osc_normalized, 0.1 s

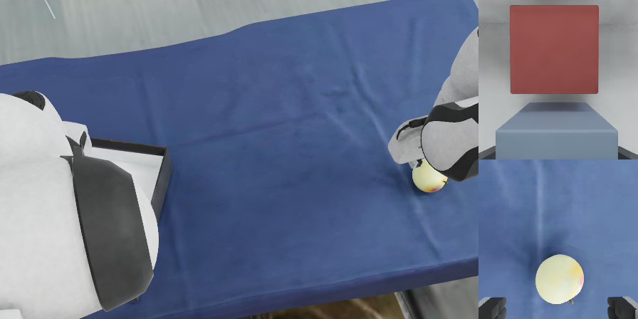R 465 -350 98, 0 1 -100, 0 -100 -1, 77. L 576 263 40, 0 0 -100, 90 -43 0, 46. Camera 57 123 939, 50 -15 -85, -29 -96 0

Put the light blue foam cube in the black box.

[0.000, 0.000, 0.000, 0.000, 0.000, 0.000, -0.99, 0.002, 0.001, 0.001, 0.000, 0.000, 0.000, -0.09]
